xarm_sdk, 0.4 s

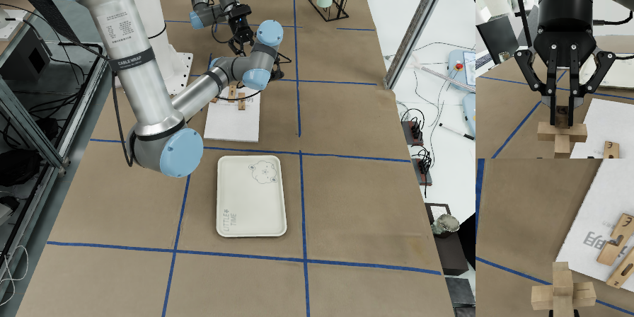R 429 -121 150, -8 51 -86, -94 -32 -10, 20. L 398 -52 148, 41 -79 -45, -91 -40 -11, 46. Camera 409 -1138 998, -4 57 -82, 100 6 0
right.set_servo_cartesian([429.1, -121.5, 149.6, -173.0, 30.3, -67.6])
right.set_gripper_position(190)
left.set_servo_cartesian([397.8, -51.7, 148.5, -166.6, -62.2, -78.0])
left.set_gripper_position(448)

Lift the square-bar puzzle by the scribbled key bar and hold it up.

right.set_servo_cartesian([429.0, -121.8, 149.4, -173.3, 29.6, -66.8])
right.set_gripper_position(3)
left.set_servo_cartesian([396.7, -51.7, 148.3, -166.4, -62.3, -78.0])
